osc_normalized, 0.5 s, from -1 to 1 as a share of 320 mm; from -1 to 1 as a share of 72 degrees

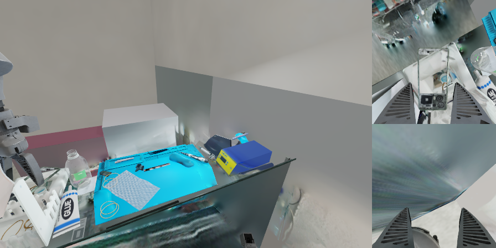R 438 -229 -429, 48 1 -88, -1 -100 -1, 119. L 428 554 59, -5 0 -100, -8 -100 1, 100. Base. Camera 49 27 436, 91 -1 -40, -1 -100 1

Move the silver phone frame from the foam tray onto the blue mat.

[0.000, 0.000, 0.000, 0.000, 0.000, 0.000, -0.98, 0.000, 0.002, -0.040, 0.001, 0.000, -0.005, -0.60, 0.000, 0.000, 0.000]
